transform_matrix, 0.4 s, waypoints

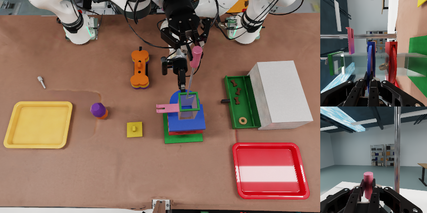R 584 97 637, 97 26 -2, 26 -97 -2, 22. L 478 109 192, 100 8 3, 3 1 -100, 8. Camera 874 25 1039, -35 -3 -93, -1 100 -2
right matrix: 0.023 0.260 0.965 0.584 -0.012 -0.965 0.260 0.097 1.000 -0.017 -0.019 0.637; gripper: 0.022
left matrix: 0.079 0.033 0.996 0.478 -0.997 0.005 0.078 0.109 -0.002 -0.999 0.033 0.192; gripper: 0.008

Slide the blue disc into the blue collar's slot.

right matrix: 0.024 0.260 0.965 0.584 -0.012 -0.965 0.261 0.097 1.000 -0.018 -0.020 0.637; gripper: 0.000
left matrix: 0.072 0.019 0.997 0.497 -0.997 0.000 0.072 0.107 0.001 -1.000 0.019 0.192; gripper: 0.000
